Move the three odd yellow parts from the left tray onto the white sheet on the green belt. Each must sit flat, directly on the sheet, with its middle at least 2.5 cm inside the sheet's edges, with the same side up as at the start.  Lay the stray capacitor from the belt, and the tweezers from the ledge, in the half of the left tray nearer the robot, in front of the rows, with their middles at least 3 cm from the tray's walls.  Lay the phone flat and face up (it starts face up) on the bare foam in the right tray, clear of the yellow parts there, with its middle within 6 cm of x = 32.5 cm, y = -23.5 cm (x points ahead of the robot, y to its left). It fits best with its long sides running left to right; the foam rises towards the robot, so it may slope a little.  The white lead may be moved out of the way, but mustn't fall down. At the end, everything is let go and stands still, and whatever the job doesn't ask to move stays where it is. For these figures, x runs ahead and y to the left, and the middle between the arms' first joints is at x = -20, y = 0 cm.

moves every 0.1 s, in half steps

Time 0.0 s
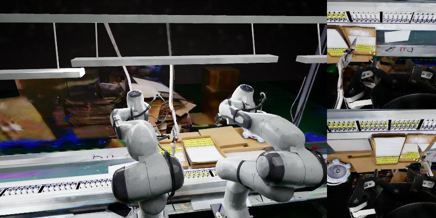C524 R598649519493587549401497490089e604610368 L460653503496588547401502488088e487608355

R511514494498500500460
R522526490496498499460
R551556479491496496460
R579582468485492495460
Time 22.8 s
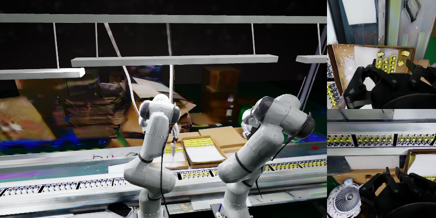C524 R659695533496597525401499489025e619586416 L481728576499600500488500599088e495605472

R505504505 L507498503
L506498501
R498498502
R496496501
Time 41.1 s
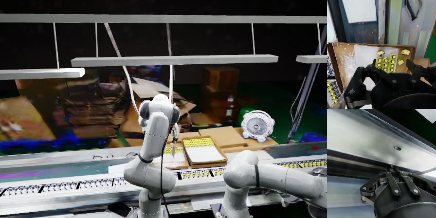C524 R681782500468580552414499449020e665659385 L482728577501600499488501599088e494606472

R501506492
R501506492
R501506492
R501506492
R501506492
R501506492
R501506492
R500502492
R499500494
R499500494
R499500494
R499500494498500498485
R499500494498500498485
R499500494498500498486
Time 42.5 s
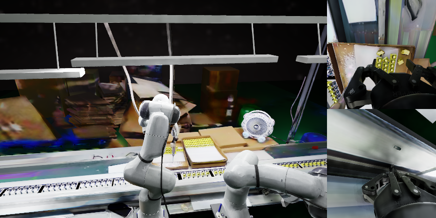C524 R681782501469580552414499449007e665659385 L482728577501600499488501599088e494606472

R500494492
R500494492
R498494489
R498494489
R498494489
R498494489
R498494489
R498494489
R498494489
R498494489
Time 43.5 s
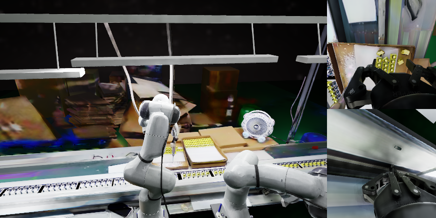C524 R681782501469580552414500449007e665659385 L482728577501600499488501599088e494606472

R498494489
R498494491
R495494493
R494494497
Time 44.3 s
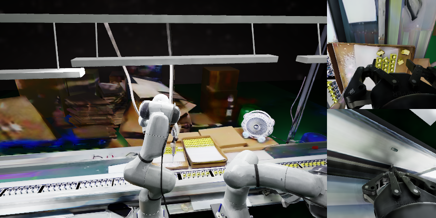C524 R681782499470581551414500449007e665657385 L482728577501600499488501599088e494606472

R501496506
R501496506
R501496504
R501498504
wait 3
R500498498
R501494496
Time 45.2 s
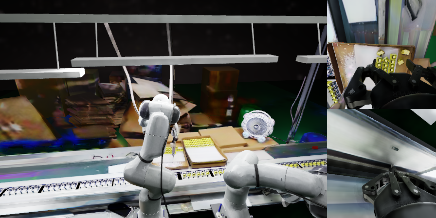C524 R681781499470581551414500449007e664657385 L482728577501600499488501599088e494606472

R500492488
R499492482
R499492473
R498492467
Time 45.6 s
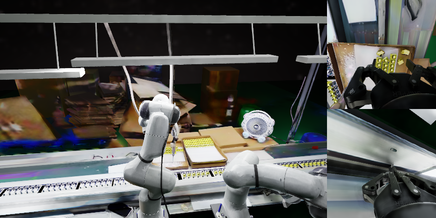C524 R682780497471580552413500451007e663657383 L482728577501600499488501599088e494606472

R499490463
R497486461498494500494
R497486463498492500514
R497484463498492500500
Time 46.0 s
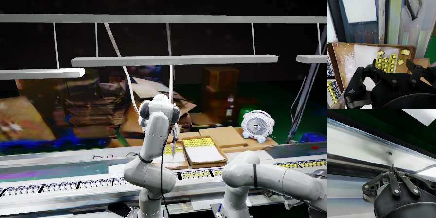C524 R682779494471580553412499452007e660656379 L482728577501600499488501599088e494606472

R495488471498490500500
R494492480498492500489
R492496486500492500485
R492498490500492500486
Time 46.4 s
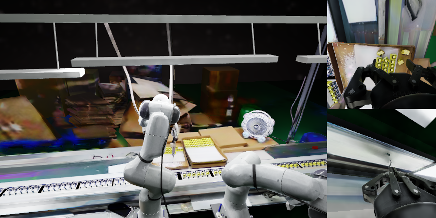C524 R683777491471580552412499452007e659655377 L482728577501600499488501599088e494606472

R493500493500492500500
R494500491500492500500
R495498493500494500500
R497498493
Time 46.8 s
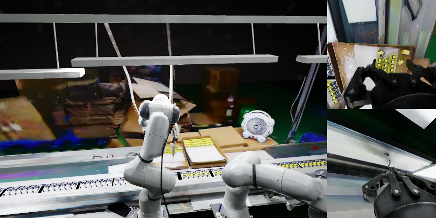C524 R682777490469580552414500449006e659654377 L482728577501600499488501599088e494606472

R499498496
hold
hold
hold
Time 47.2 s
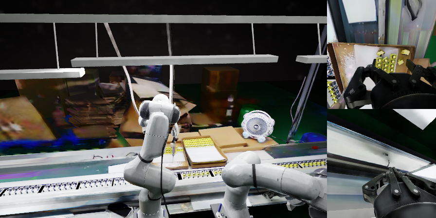C524 R682777490469580551414499449006e659653378 L482728577501600499488501599088e494606472

hold
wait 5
R502502502494500497515
R504500503489500494515
R506498501474502485514
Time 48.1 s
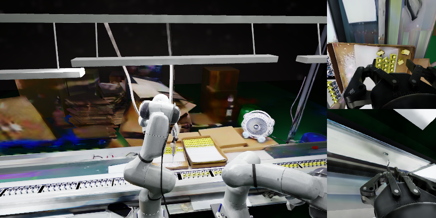C524 R681777490469580551415499448019e659653378 L482728577501600499488501599088e494606472

R511496498461504478500
R514496492449504470500
R516492489442504465500
R519490487440502460500
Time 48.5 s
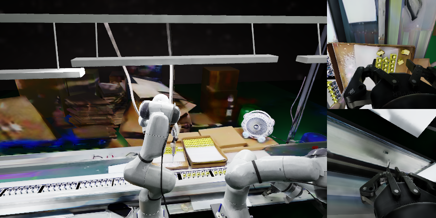C524 R681778491476591535414497450021e666641393 L482728577501600499488501599088e494606472

R523486488443502459500
R524488490450502462500
R522490492459504468500
R519496487470504476500e491464570
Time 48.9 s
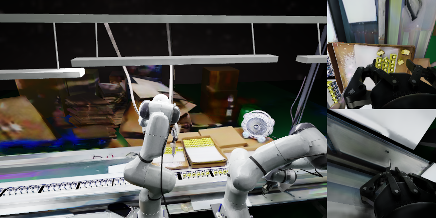C524 R683776492494600506413498451021e667623421 L482728577501600499488501599088e494606472

R515504483479504482500e496488532
R515508483490504488500
R515510486496502491500
R514510490499502494500
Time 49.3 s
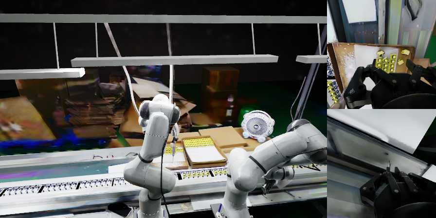C524 R683776491498600499413498451021e666620425 L482728577501600499488501599088e494606472

R514508492499502494500
R513508494501504494500
R511508496
R510506500
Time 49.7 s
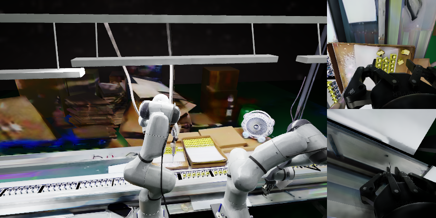C524 R684776490500600499412500452021e666620424 L482728577501600499488501599088e494606472

R507506503
R505504507
R501506506
R499506508
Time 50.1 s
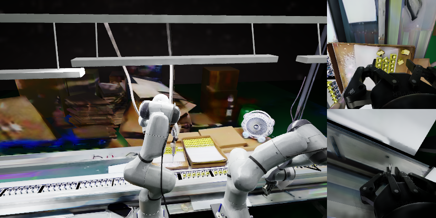C524 R685776489501600499412500452021e666621424 L482728577501600499488501599088e494606472

R497506507
R497506506
R499504506
R499502504
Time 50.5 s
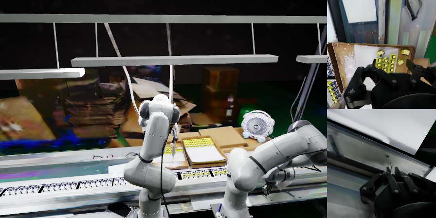C524 R684777490501600499412500452021e666621424 L482728577501600499488501599088e494606472

hold
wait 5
R500506500
R498514500
R498522502
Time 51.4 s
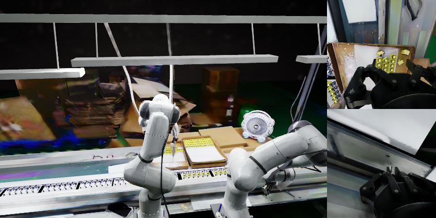C524 R685777490501600500412501452021e666622424 L482728577501600499488501599088e494606472

R497526504
R497524507e515528497
R498524510e515530495
R498522510498500502500
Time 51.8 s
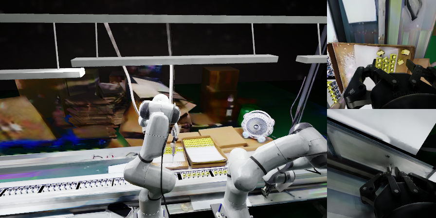C524 R684780490501600501412501452021e668625423 L482728577501600499488501599088e494606472

R499520506
R502516502
R502512498
R503510496
